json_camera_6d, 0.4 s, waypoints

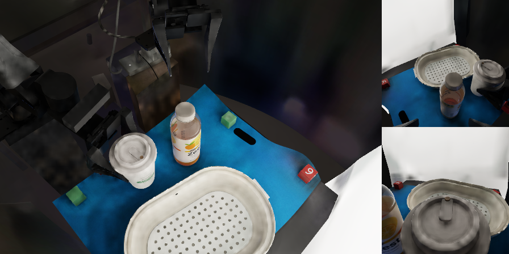R -118 80 634, 82 56 -6, -53 72 -45, 68. L -4 -122 620, 14 99 -10, -99 13 -9, 74. Camera 670, 0 -54 -84
{"right": {"position": [-0.118, 0.080, 0.634], "rotation": [0.209, -0.408, -0.889, -0.527, 0.719, -0.454], "gripper": 0.068}, "left": {"position": [-0.004, -0.122, 0.620], "rotation": [0.074, -0.107, -0.992, -0.988, 0.131, -0.088], "gripper": 0.074}}

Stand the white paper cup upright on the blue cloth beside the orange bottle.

{"right": {"position": [-0.121, 0.096, 0.662], "rotation": [0.211, -0.395, -0.894, -0.534, 0.720, -0.444], "gripper": 0.066}, "left": {"position": [-0.004, -0.122, 0.620], "rotation": [0.074, -0.105, -0.992, -0.988, 0.131, -0.088], "gripper": 0.074}}
